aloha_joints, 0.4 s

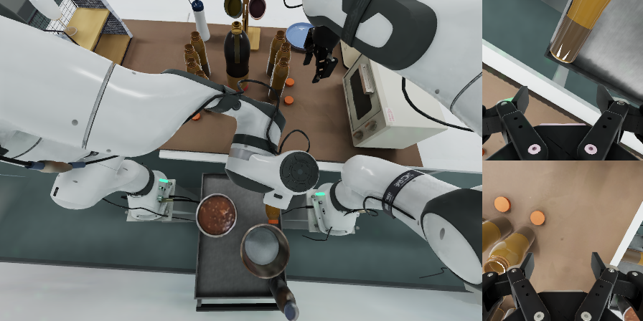R joints -19 -34 39 -132 21 102 84, 358 -206 248, -1 -3 -100, -95 -31 1, 76. L joints -109 1 14 -131 18 133 45, 41 -119 86, 23 -5 -97, -51 85 -16, 78. Camera -119 -9 702, 32 2 -95, 7 -100 0
[-1.897, 0.025, 0.236, -2.278, 0.317, 2.330, 0.786, 0.89, -0.334, -0.599, 0.677, -2.300, 0.360, 1.774, 1.462, 0.87]

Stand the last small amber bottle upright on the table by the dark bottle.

[-1.950, 0.232, 0.203, -2.286, 0.612, 2.530, 0.850, 0.89, -0.392, -0.633, 0.699, -2.271, 0.415, 1.735, 1.693, 0.86]
